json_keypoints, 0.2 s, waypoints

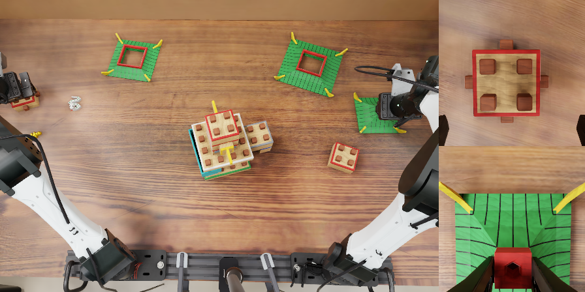R 410 -420 55, 39 -1 -92, 0 -100 1, 24. L 432 588 72, 35 11 -93, 34 -94 2, 94. Camera -7 14 837, 36 2 -93, 2 -100 -1
{"right": {"points": [363.5, -418.6, 166.0, 409.7, -397.5, 55.1, 409.9, -441.5, 55.5]}, "left": {"points": [390.2, 575.3, 184.2, 451.1, 534.8, 73.3, 412.3, 642.1, 71.5]}}

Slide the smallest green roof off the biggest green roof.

{"right": {"points": [363.2, -419.1, 149.3, 407.1, -408.7, 37.6, 407.1, -428.7, 37.5]}, "left": {"points": [390.2, 575.3, 184.2, 451.3, 534.5, 73.3, 412.3, 642.4, 71.5]}}
